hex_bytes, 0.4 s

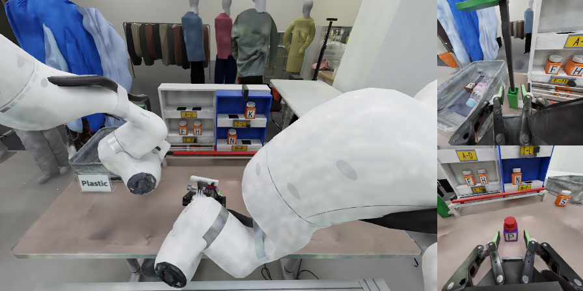R -19 519 477, 19 33 92, 98 0 -20, 63. L -276 435 660, -28 25 93, 96 -1 29, 45. Camera 561, 1 55 83, 100 -2 0

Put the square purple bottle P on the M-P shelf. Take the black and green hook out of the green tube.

7FE80291E8008008005538048048F9800800800876
